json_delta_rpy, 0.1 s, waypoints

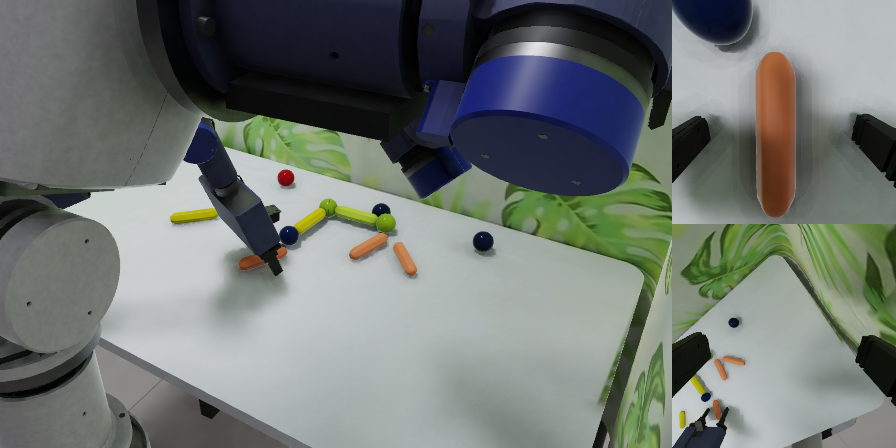R 459 -403 354, 29 -2 -96, -64 -75 -18, 82. L 387 91 19, 30 -17 -94, -49 -87 0, 82. Camera -346 -452 622, 75 41 -52, 48 -88 0

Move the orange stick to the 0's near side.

{"right": {"position": {"x": 0.0, "y": 0.0, "z": -0.2}, "rotation": {"roll": 0.0, "pitch": -0.1, "yaw": 0.0}}, "left": {"rotation": {"roll": 0.0, "pitch": -0.2, "yaw": -0.1}, "grip": 0.52}}
